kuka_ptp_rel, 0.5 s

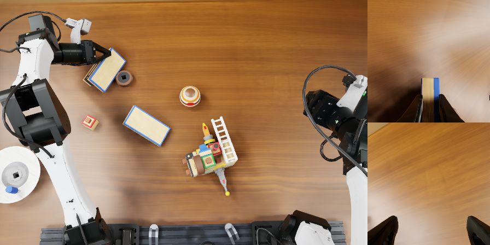R joints -19 62 48 -31 -14 13, 311 -307 195, 72 3 -70, -30 -89 -34, 63. L joints 17 147 120 -53 53 20, 536 264 55, 33 -75 -58, -31 -66 68, 15. Camera 33 30 903, 31 0 -95, -2 -100 0

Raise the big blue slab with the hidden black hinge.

R: PTP_REL {A1 0.32, A2 2.30, A3 -4.02, A4 12.11, A5 -6.78, A6 8.48}
R: GRIP(54.9)
L: PTP_REL {A1 -7.06, A2 -6.35, A3 -12.35, A4 19.54, A5 -2.71, A6 -17.81}
L: GRIP(0.1)
